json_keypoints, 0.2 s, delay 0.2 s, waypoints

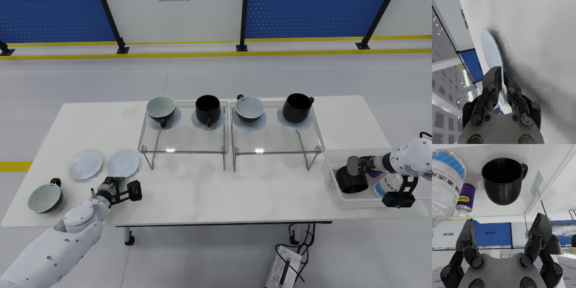R 497 -441 144, 38 -2 -92, 4 100 0, 112. L 537 413 16, 85 -2 -52, -52 1 -85, 4. Camera 157 31 780, 57 1 -82, -1 -100 -2
{"right": {"points": [450.4, -439.1, 255.2, 494.1, -507.2, 144.6, 499.1, -375.0, 144.4]}, "left": {"points": [434.2, 415.7, 79.0, 530.3, 413.4, 6.2, 542.9, 413.3, 26.8]}}

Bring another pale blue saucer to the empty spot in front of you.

{"right": {"points": [450.2, -439.5, 254.7, 493.9, -507.8, 144.3, 498.9, -375.6, 143.8]}, "left": {"points": [435.9, 415.9, 77.7, 532.3, 413.7, 5.6, 542.9, 413.3, 22.6]}}
